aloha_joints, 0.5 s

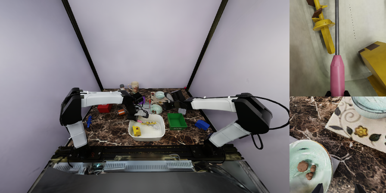R joints 36 85 48 -6 1 12, 330 -172 105, 59 39 -71, 42 -90 -15, 40. L joints -54 106 82 -57 8 48, 198 79 89, -3 -21 -98, -98 22 -1, 16. Camera -170 14 643, 76 -1 -65, -1 -100 0
[-0.949, 1.842, 1.425, -0.992, 0.139, 0.830, 0.17, 0.622, 1.490, 0.830, -0.113, 0.013, 0.217, 0.43]

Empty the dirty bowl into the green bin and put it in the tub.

[-0.953, 1.849, 1.423, -0.987, 0.126, 0.822, 0.00, 0.622, 1.502, 0.833, -0.106, -0.053, 0.214, 0.43]
